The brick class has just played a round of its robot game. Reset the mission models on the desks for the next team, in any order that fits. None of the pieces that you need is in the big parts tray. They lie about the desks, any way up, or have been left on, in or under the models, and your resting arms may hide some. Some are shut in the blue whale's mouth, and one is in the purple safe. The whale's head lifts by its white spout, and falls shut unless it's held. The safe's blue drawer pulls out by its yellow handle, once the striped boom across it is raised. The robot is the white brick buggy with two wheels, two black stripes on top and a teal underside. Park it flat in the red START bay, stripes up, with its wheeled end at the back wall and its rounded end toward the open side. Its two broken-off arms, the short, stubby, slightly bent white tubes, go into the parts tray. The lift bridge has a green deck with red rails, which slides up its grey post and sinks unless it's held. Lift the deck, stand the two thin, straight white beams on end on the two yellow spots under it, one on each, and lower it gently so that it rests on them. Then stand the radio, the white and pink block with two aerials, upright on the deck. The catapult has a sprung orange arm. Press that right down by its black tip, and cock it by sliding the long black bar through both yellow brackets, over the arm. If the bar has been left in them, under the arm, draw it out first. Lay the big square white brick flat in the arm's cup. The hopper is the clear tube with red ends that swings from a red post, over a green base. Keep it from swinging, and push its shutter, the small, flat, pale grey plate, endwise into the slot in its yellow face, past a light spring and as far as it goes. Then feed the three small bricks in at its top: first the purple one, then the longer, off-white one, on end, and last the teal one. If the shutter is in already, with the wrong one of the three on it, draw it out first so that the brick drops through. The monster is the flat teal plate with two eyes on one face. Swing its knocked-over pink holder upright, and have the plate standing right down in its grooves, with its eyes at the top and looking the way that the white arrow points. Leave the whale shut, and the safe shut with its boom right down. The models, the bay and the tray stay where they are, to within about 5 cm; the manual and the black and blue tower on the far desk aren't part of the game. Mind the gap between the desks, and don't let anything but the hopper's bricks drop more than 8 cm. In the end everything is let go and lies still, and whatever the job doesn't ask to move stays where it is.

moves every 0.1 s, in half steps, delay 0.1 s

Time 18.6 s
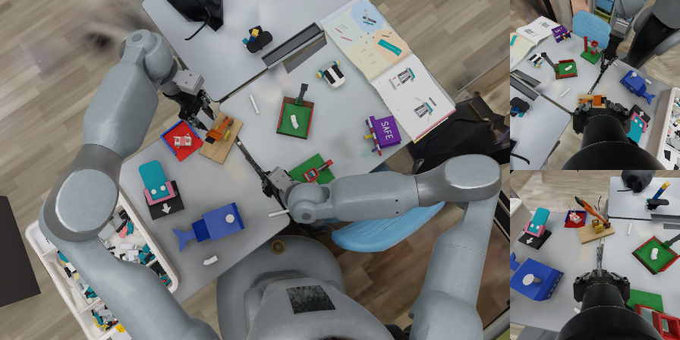C582 R507782287467587536573499569014e617684268 L468742317532592478460492409037e429641251

L487538543503504479510e520562528
L477552537502502481507e525572530
L480554529503500492500
L489560518
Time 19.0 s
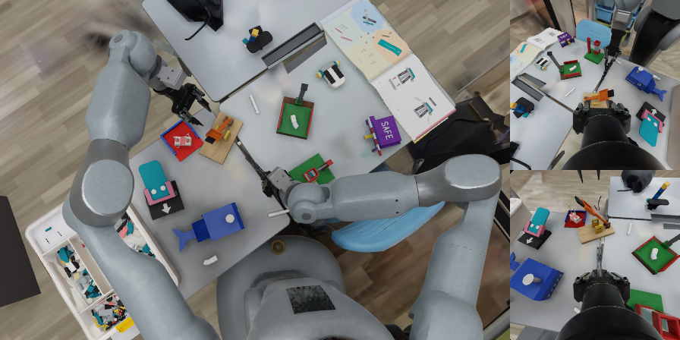C582 R507782287467587536573499569014e617684268 L465750323543588478457499410048e432652256

L500564509501500497500
L499540507
L498532505
L501530506
